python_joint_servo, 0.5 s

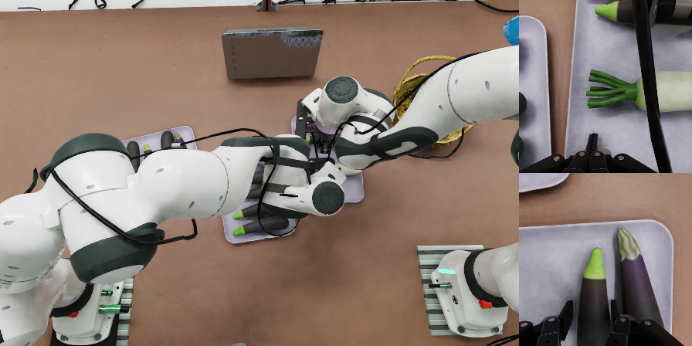R joints 31 26 10 -127 -26 154 -21, 421 -160 27, 11 -4 -99, 99 -8 11, 45. L joints -69 40 -2 -103 34 145 -99, 259 -95 18, 34 0 -94, 0 -100 -1, 0. Camera -28 45 1025, 32 0 -95, -2 -100 0
right.servo_j([0.540, 0.455, 0.178, -2.218, -0.448, 2.684, -0.373])
right.gripper.move(0.045)
left.servo_j([-1.202, 0.697, -0.036, -1.806, 0.587, 2.522, -1.735])
left.gripper.move(0.000)

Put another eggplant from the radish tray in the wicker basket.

right.servo_j([0.545, 0.468, 0.172, -2.212, -0.452, 2.715, -0.367])
right.gripper.move(0.000)
left.servo_j([-1.202, 0.714, -0.037, -1.795, 0.586, 2.525, -1.736])
